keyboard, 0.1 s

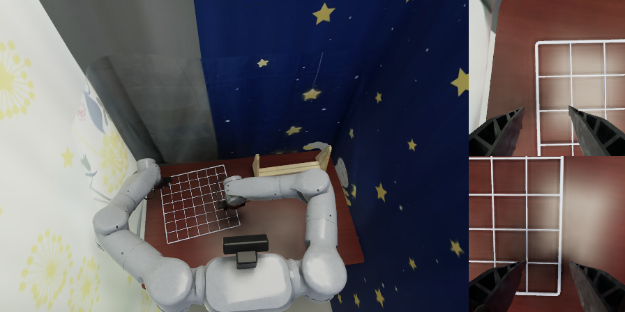R -19 1217 492, -3 99 11, 97 0 25, 44. L -375 1223 597, -5 98 19, 97 0 24, 44. Camera 1286, -1 84 54, 100 1 0

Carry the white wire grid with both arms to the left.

R> a4 r13 s2 z2 L> d4 r13 s2 i1 q1
